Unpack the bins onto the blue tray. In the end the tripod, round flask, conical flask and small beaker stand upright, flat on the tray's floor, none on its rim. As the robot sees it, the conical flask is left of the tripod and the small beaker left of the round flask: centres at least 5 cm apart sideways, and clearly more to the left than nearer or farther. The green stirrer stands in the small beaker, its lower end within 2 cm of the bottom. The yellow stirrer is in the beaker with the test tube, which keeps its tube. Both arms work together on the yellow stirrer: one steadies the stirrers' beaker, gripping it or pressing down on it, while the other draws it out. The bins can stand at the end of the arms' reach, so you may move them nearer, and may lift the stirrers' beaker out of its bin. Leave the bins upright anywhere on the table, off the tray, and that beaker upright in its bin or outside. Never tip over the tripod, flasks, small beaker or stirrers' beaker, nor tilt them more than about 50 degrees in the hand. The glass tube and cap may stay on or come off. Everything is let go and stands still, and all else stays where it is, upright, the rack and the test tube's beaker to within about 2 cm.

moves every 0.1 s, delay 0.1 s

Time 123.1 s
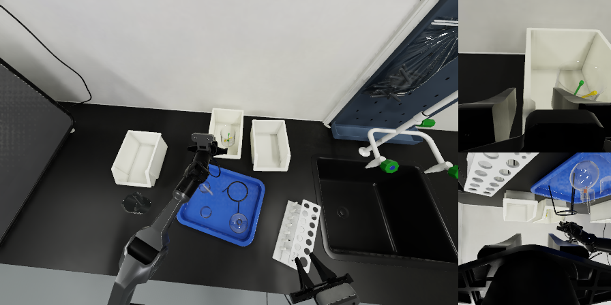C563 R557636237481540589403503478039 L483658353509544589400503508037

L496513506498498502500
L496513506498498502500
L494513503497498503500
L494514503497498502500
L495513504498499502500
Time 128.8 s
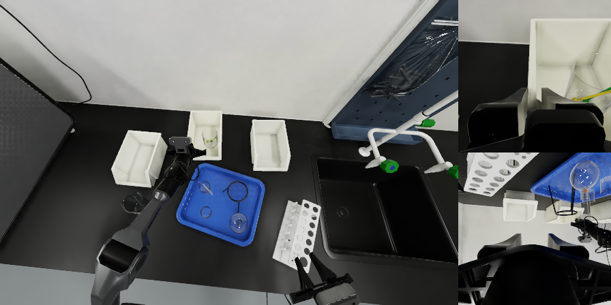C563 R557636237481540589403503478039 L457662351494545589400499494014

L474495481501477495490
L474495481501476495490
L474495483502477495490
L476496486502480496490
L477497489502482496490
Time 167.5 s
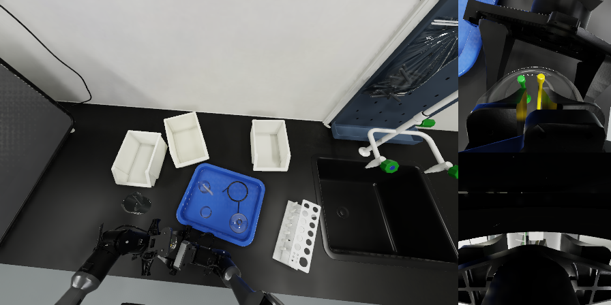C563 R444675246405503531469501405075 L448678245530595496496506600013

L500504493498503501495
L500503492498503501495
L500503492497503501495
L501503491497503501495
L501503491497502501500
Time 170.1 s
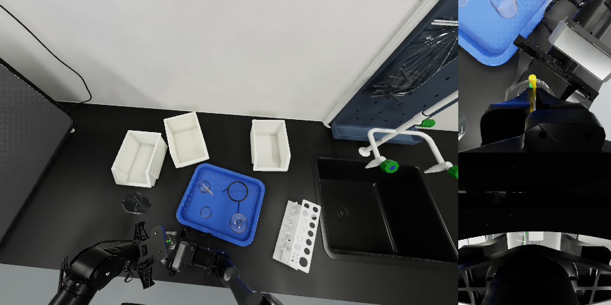C563 R443675245405503530470502405075 L451652247523595519457492590002

R502500501 L478464524516476500500
R502500501 L474464528516476500500
L470463531516475499500
L466463534516475499500
L463463537516475499500
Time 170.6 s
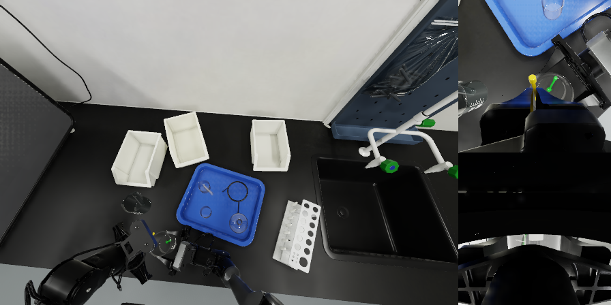C563 R444675246405502530470501405075 L443643253514593535432484572002

L472470530514482500500
L471471532514483500500
L467472535514482501500
L469474533513484501500
L467474536515483501500
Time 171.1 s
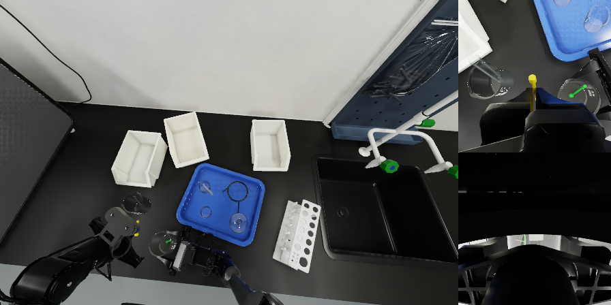C563 R444675246405503530470501405075 L433637261506590543418480553002

L463474540516482500500
L467474538516484500500
L465476541518483500500
L462477543519482500500
L467477539518485501500
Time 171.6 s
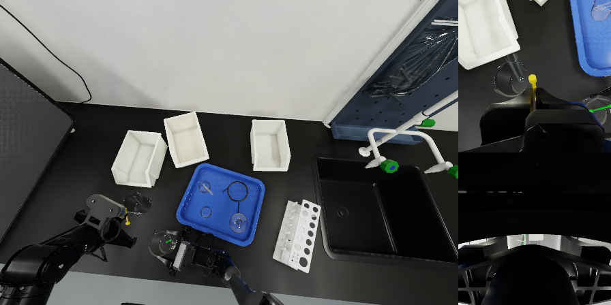C563 R444675246405503530470501405075 L423635271499587550408480534002

L466479538520484501500
L466481538521484501500
L469481535520486501500
L472486530518488501500
L476488527518490502500
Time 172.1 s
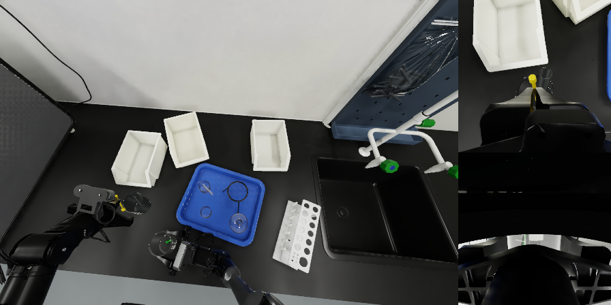C563 R444675246405503530470501405075 L414637280492582557403481514002

L478488525518491502500
L480484523517493503500
L483482520515495503500
L486482517514496504500
L487482516514497504500
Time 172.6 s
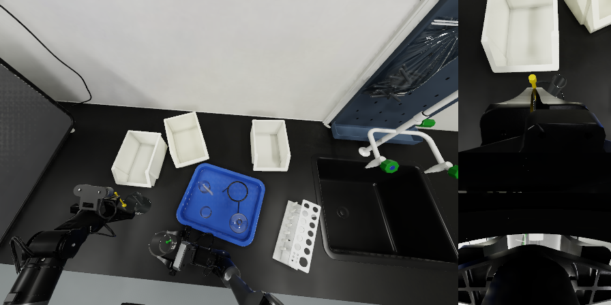C563 R444675246405503530470501405075 L411642283489579560402483505002

L488483516514498504500
L489482517514499504500
L489481517514499505500
L489478516513499505500
L489475516513499505500
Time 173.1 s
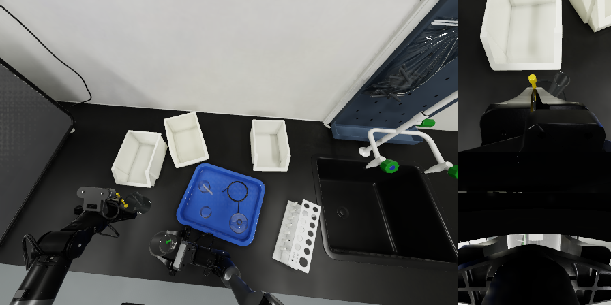C563 R444675246405503530470501405075 L410645283488578561402483503002

L490474516513499504500
L490474516513500504500
L491474516512500504500
L491474516512500505500
L492476514511500504500
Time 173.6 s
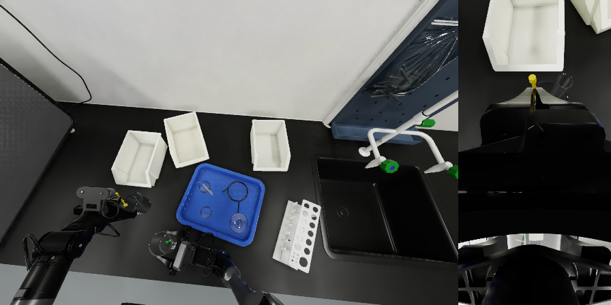C563 R444675246405503530470501405075 L409644285486576563402481502002

L495480511509500503500
L498486507506500501500
L499491503504500500500
L500495501
L500498500
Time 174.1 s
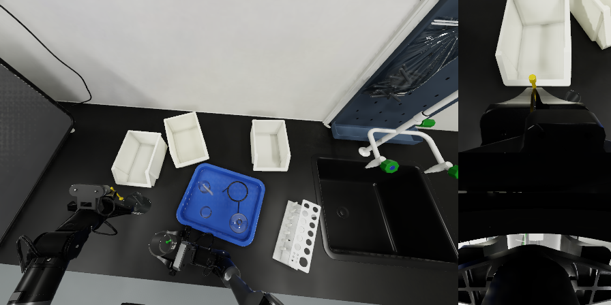C563 R444675246405503530470501405075 L407639287485571569402479500002

hold
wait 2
L500509500500499499500
L500517500500497498500
L500525499499496496500
L499529498498495496500
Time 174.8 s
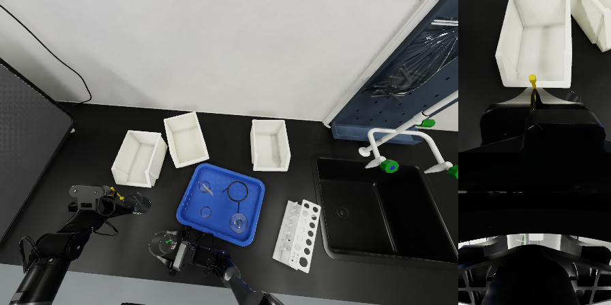C563 R444675246405503530470501405075 L407641287485570570402481497002

L500532499498495496500
L499534499498496497500
L499535500498497498500
L500535500
L500533500
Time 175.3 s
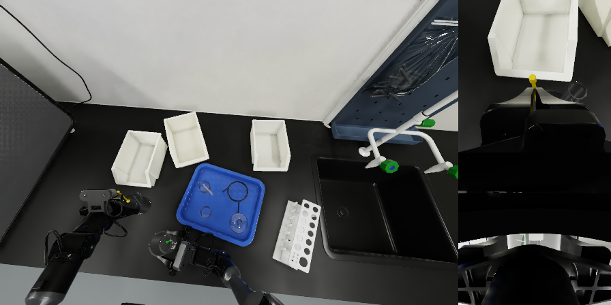C563 R444675246405503530470501405075 L407653287484571568401485492002

L500531499
L500524499
L501522499
L500519498
L500519498
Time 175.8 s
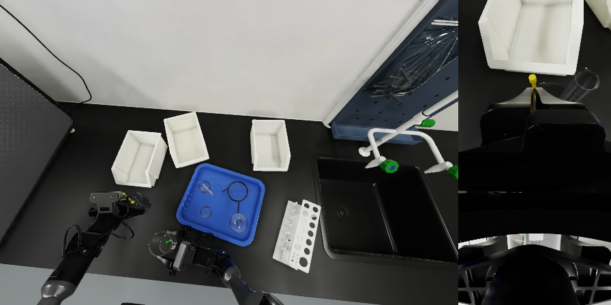C563 R444675246405503530470501405075 L406661288483571569401485492002

L501518497
L500516497
L500515496
L500516496
L500516496497500500500
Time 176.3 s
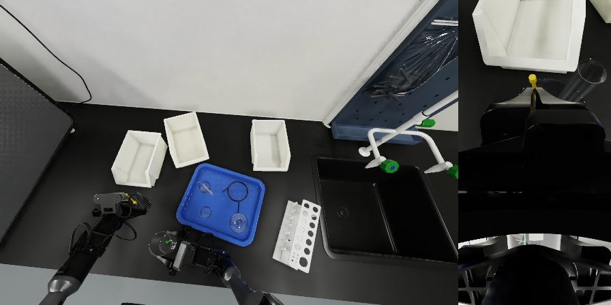C563 R444675246405503530470501405075 L406664288484570569401485492002

L500513496497500500500
L500510496497500500500
L499509496497499501500
L499509496497499501500
R499500500500500500514 L499508495497499500514
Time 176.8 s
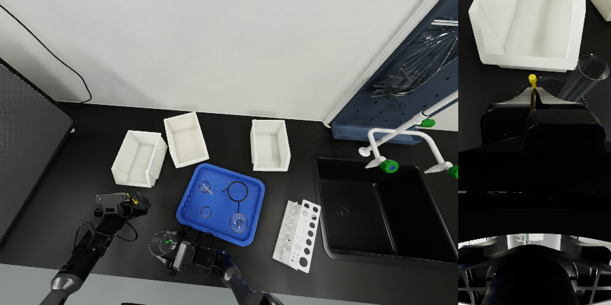C563 R444675246405503530470501405075 L406665288484570569401485492002

R499500500500500500511 L500508495496500500514
R499500500500500500506 L500507496497500500508
L500505497
L499503497
L499502498
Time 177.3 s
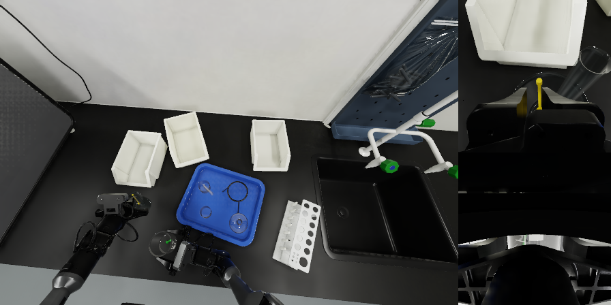C563 R444675246405503530470501405085 L407667287484572568401485492015

hold
hold
hold
hold
hold
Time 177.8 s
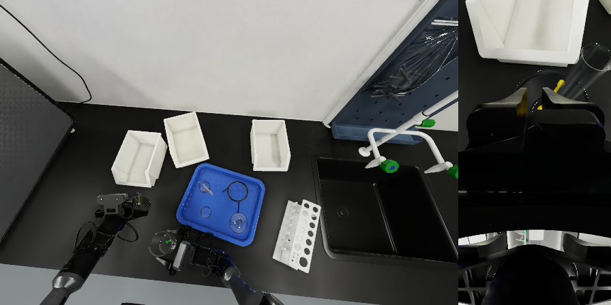C563 R444675246405503530470501405085 L406667287484572567401485492015

R509499497 L500491500
R519497495 L500481500
R527496493 L501470499500502501500
R530495493 L502462499500503502500
R535491493500502499500 L505469493496508504500
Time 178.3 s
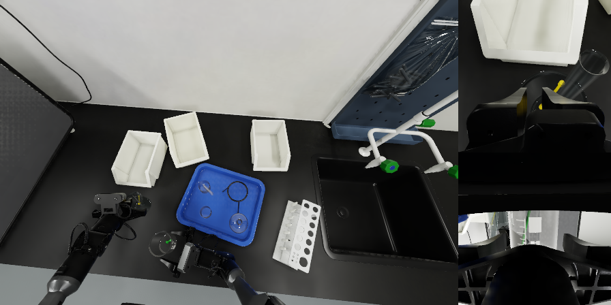C563 R450674244405504531469500405085 L406662286483574566402484493015

R539488492500503498500 L507479488492512506500
R529489494 L507488490494511505500
R530488497499504499500 L508493492495511505500
R535488498498507498500 L509495493496511504500
R542487498497509497500 L510496492495512504500
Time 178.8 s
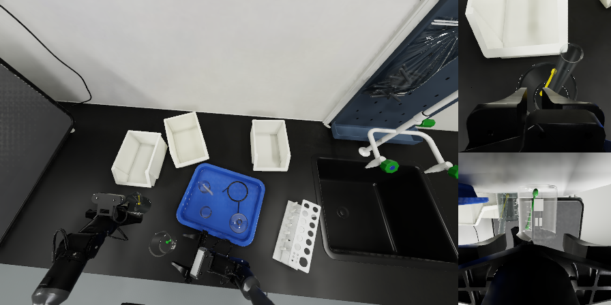C563 R463668241407507535465501407085 L409659281487580559403477509015

R532494501497508497500 L508495495497509503500
R533498502497509496500 L508496495497510502500
R537500502496510495500 L509497495497511502500
R544499502495511494500 L510498493496513502500
R533503503496509495500 L507497496497509501500
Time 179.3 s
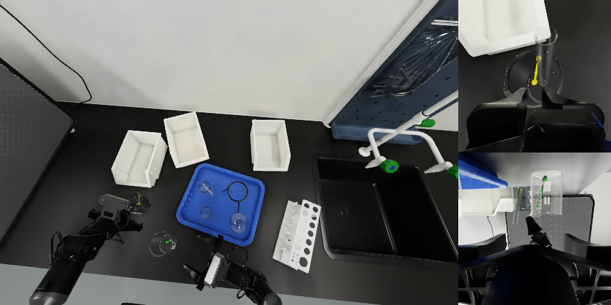C563 R478660240412510546454500411085 L412660277492584554407475526015

R533504502495509495500 L507498496497509501500
R537504501495511495500 L507499495497511501500
R543503501494513494500 L509500493497513501500
R532507502495510495500 L507499495498510500500
R533508503494510494500 L507500494498509499500
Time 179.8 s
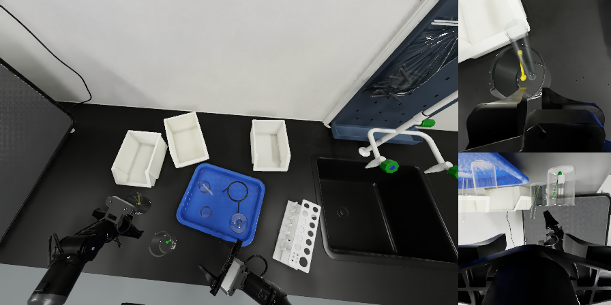C563 R491654240419514557442498419085 L416661274498587549413475541015

R537507502494511494500 L507502492497510499500
R543506502493513493500 L509504491497513499500
R532511502494510494500 L507503492497510499500
R533512502494510493500 L508504492498510498500
R536511501493511493500 L509504491498511498500
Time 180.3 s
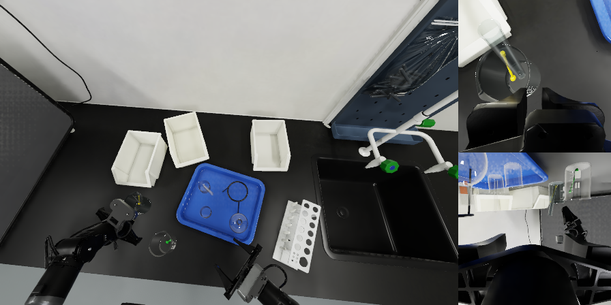C563 R504649240428518568431498428085 L418662271505589546420476555015

R542509501492513493500 L510505490497513498500
R531513502493509493500 L508504492498509498500
R531514502492509493500 L508504491498509497500
R535513501492511492500 L510505490498511496500
R540511501491512492500 L511506489498513496500
